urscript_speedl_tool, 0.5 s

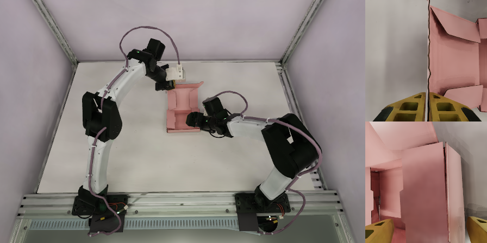R 61 812 451, -46 77 44, 86 51 0, 67. L -42 714 584, 50 84 20, 4 21 -98, 1. Camera 852, 0 87 49, 100 0 0

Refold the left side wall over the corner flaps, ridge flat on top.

speedl(in_tool([0.000, 0.009, 0.008, 0.02, 0.00, 0.03]), a=5) # right
rq_move(90) # right
speedl(in_tool([0.000, 0.000, 0.000, 0.00, 0.00, 0.00]), a=5) # left
rq_move(255) # left
